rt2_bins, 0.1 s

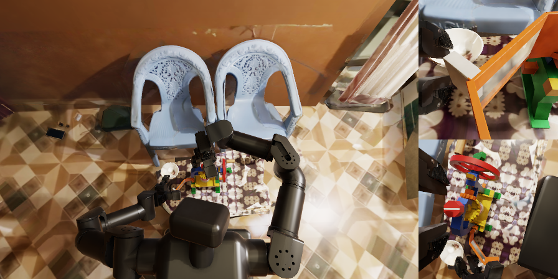R 398 16 351, -1 1 -100, -31 95 1, 46. L 390 247 42, 63 -12 -77, -78 -8 -62, 27. Camera 35 -27 1405, 43 2 -90, 2 -100 -1

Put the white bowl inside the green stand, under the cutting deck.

0 128 128 128 128 128 128 114 129 127 127 128 128 128 178
